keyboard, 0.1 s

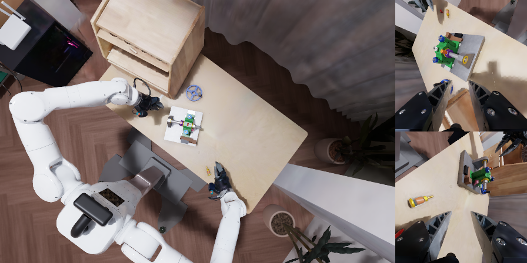R 101 1170 -128, -28 64 71, 6 -73 68, 41. L -204 1119 182, 53 83 -15, -85 51 -17, 32. Camera 1280, 0 100 5, 100 0 0

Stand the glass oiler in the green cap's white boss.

R> a2 f4 s6 k1 e2 j3 x1 L> a12 w11 k1 q3 l2 x1
